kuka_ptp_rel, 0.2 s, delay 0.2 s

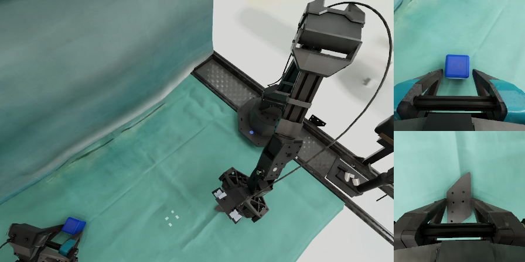R joints 28 4 50 -37 22 67, -111 -168 2, 5 37 -93, 100 -10 2, 46. L joints 31 -7 74 0 -21 0, 150 229 19, 37 -58 -72, -85 -53 0, 55. Camera -119 -17 689, 34 -31 -89, -68 -74 0

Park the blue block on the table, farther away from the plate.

R: GRIP(35.2)
L: PTP_REL {A1 0.24, A2 -3.03, A3 -0.54, A4 0.94, A5 3.53, A6 -0.74}
L: GRIP(56.2)
